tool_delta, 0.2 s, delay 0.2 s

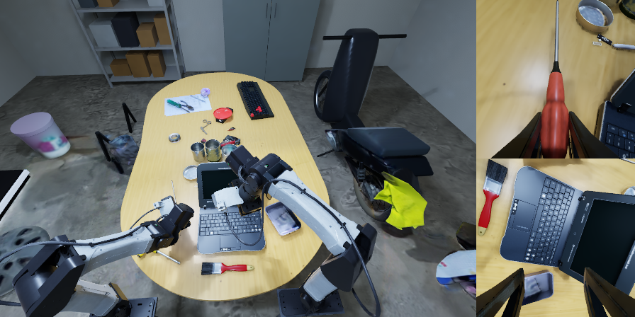R 1 617 357, -28 94 19, -36 -28 89, 60. L -247 795 400, -15 69 71, 90 -20 39, 26. Camera 873, 0 75 67, 100 0 0

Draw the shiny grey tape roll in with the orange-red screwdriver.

R500500500500500500501 L606533567498496436474
